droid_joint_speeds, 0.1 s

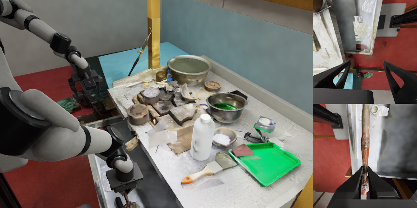R joints -56 71 -91 -110 4 30 -40, 280 -280 162, -7 5 -100, 100 -5 -7, 12. L joints -55 72 -75 -141 -7 58 -57, 303 173 289, 0 -1 -100, -100 2 0, 89. Camera 149 -741 839, 39 72 -57, 88 -48 0

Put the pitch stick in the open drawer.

[0.22, -0.14, 0.05, 0.16, -0.03, -0.01, 0.08, 1.00, 0.00, 0.00, 0.00, 0.00, 0.00, 0.00, 0.00, 0.00]
